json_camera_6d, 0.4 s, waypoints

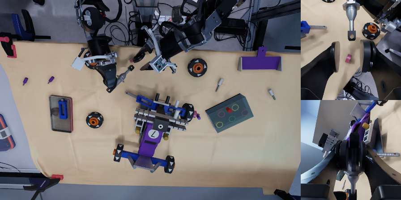R -122 -45 529, 20 92 33, -48 -20 85, 16. L -34 -115 529, -79 33 51, -58 -66 -47, 29. Camera 679, -2 34 -94
{"right": {"position": [-0.122, -0.045, 0.529], "rotation": [-0.850, 0.334, -0.406, -0.485, -0.198, 0.852], "gripper": 0.016}, "left": {"position": [-0.034, -0.115, 0.529], "rotation": [-0.179, 0.673, -0.717, -0.583, -0.660, -0.474], "gripper": 0.029}}

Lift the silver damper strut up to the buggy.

{"right": {"position": [-0.122, -0.043, 0.527], "rotation": [-0.848, 0.331, -0.413, -0.488, -0.185, 0.853], "gripper": 0.000}, "left": {"position": [-0.034, -0.115, 0.529], "rotation": [-0.183, 0.675, -0.715, -0.578, -0.662, -0.477], "gripper": 0.030}}
